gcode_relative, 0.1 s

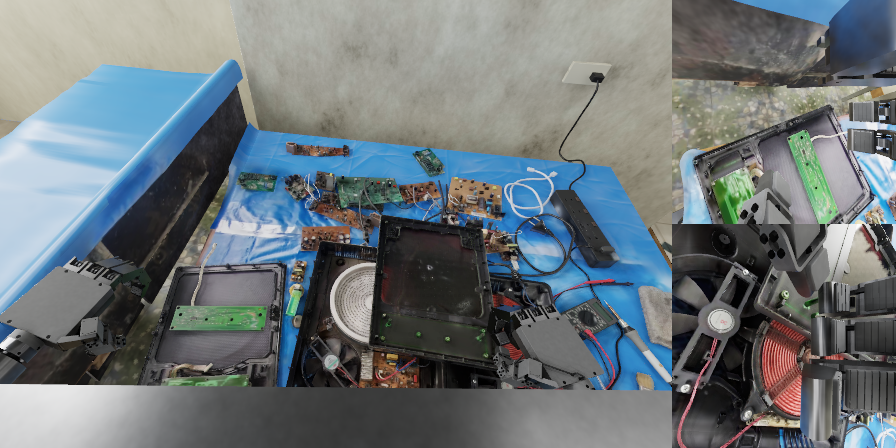R 278 -326 119, 15 32 -93, -96 29 -6, 0, tips -62 -84 119, -58 -90 114, -31 -92 92, -6 -90 64. L 295 414 213, -5 0 -100, 98 18 -5, 78, tips -58 69 138, -74 156 130, -52 182 130, -11 105 32. Base. Camera 59 0 790, 62 1 -78, 1 -100 -1

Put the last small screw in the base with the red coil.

T1 G91 G1 X-5.2 Y-3.0 Z0.6
T2 G91 G1 X0.0 Y0.0 Z0.0 A0.0 B0.0 C0.0 S78.2
